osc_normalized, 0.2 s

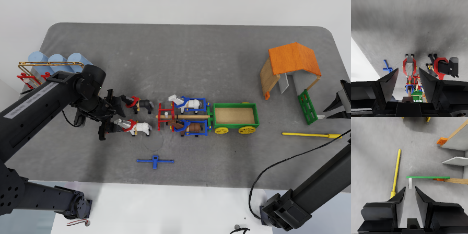R 331 -534 80, 1 37 -93, 99 9 5, 23. L 270 187 98, -1 -34 -94, 100 2 -1, 51. Camera 3 -16 717, 43 3 -90, 3 -100 -2

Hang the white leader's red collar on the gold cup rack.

[0.000, 0.000, 0.000, 0.000, 0.000, 0.000, 0.49, 0.002, -0.012, -0.047, 0.000, 0.000, 0.000, -0.11]
